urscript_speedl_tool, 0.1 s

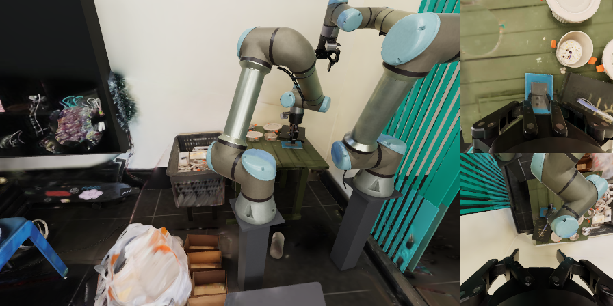R 459 182 1206, 2 95 31, -100 0 8, 88. L 366 567 1171, 0 100 0, 6 0 100, 34. Camera 603, 0 49 87, 100 0 0

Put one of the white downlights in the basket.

speedl(in_tool([0.000, 0.000, 0.000, 0.00, 0.00, 0.00]), a=5) # right
rq_move(0) # right
speedl(in_tool([0.087, 0.039, -0.020, -0.29, -0.20, 0.11]), a=5) # left
rq_move(155) # left
